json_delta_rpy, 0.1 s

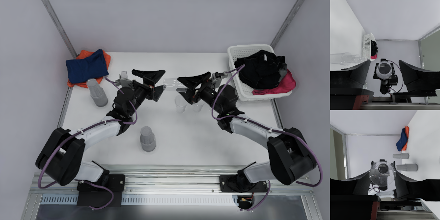R 339 -32 280, 70 71 -2, -1 -1 -100, 69. L 360 48 279, 86 -50 -1, 1 0 100, 89. Camera -150 36 951, 48 0 -88, 1 -100 0

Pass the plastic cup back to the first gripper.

{"right": {"position": {"x": 0.5, "y": -0.4, "z": 0.0}, "grip": 0.76}, "left": {"position": {"x": 0.9, "y": 0.6, "z": -0.1}, "rotation": {"roll": 0.0, "pitch": 0.0, "yaw": 0.2}, "grip": 0.93}}
